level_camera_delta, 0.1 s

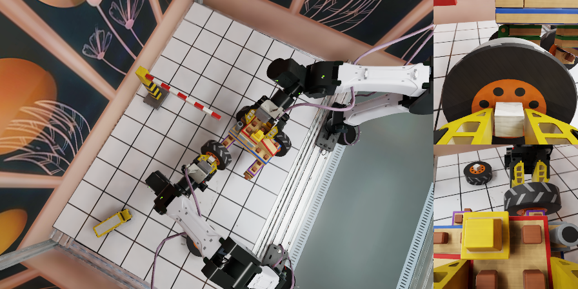R 128 709 185, -58 51 -63, -74 0 67, 63. L -22 788 90, 64 27 72, 75 0 -67, 20. Camera 924, 0 98 18, 100 0 0

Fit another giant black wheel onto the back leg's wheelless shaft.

R510527506504504487488 L501498499500499500487
